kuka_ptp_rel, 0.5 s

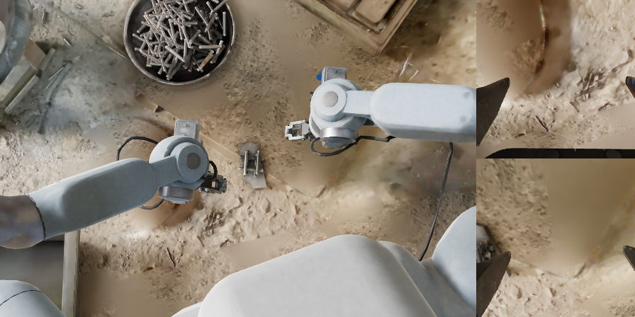R joints -20 37 -57 103 137 -6 62, 307 -219 107, 0 0 -100, -42 -91 0, 100. L joints 1 -61 82 -97 -129 27 -57, 306 61 106, 0 0 -100, -42 -91 0, 100. Camera 106 32 1438, 17 -6 -98, -34 -94 0

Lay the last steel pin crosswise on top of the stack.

END
